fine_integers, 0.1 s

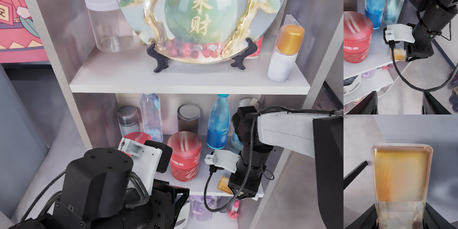R 406 -145 41, 2 5 -100, 92 -38 0, 41. L 284 23 231, 65 -55 -53, -46 -83 31, 42. Camera 53 2 625, 74 6 -67, 6 -100 -3
40609,-14484,4130,-25890,-17257,-709,4130,28386,2288,23102,23446,-3958,11361,4247

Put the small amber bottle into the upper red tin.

38041,-13636,5998,-26388,-15954,-1168,3114,27707,-753,20863,21981,-4755,11337,4220
